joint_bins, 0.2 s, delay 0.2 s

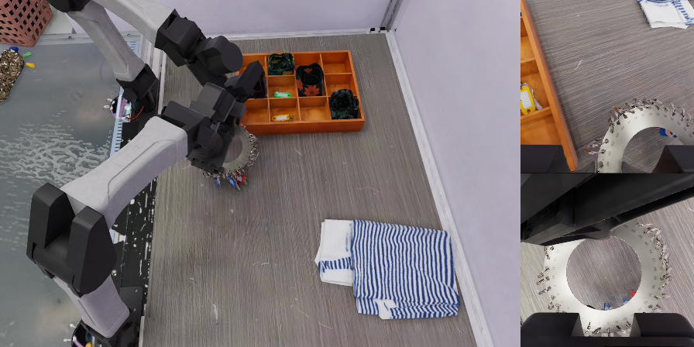R joints 57 106 89 -52 -4 -7, 207 22 103, 13 32 -94, 90 -43 -2, 13. L joints -28 73 49 -29 5 -8, 256 146 96, 48 -36 -80, -41 -90 15, 27. Camera 291 -361 832, 3 45 -89, 100 -7 0

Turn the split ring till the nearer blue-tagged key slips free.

128 128 129 127 127 128 45 128 128 128 128 128 128 0
